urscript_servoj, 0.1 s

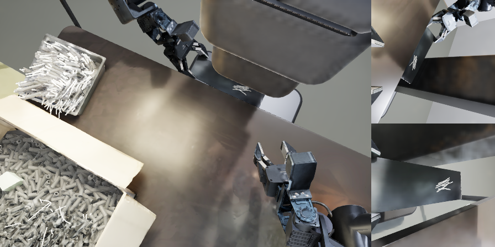R joints 57 -33 15 -83 35 -39 21, -103 -156 -48, 5 76 -65, 100 -7 1, 76. L joints -25 58 -75 -110 4 -22 -75, 92 122 118, -73 -42 -55, -50 87 0, 54. Camera 305 -7 849, -24 -11 -96, -44 90 0
servoj([0.9926, -0.5842, 0.2552, -1.4423, 0.6094, -0.6758, 0.3632]) # right
rq_move(73) # right
servoj([-0.4306, 1.0178, -1.3173, -1.9121, 0.0705, -0.3907, -1.3154]) # left
rq_move(126) # left

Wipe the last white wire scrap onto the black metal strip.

servoj([1.0449, -0.6165, 0.2334, -1.5334, 0.5957, -0.6540, 0.4000]) # right
rq_move(173) # right
servoj([-0.4306, 1.0175, -1.3173, -1.9121, 0.0705, -0.3897, -1.3154]) # left
rq_move(62) # left
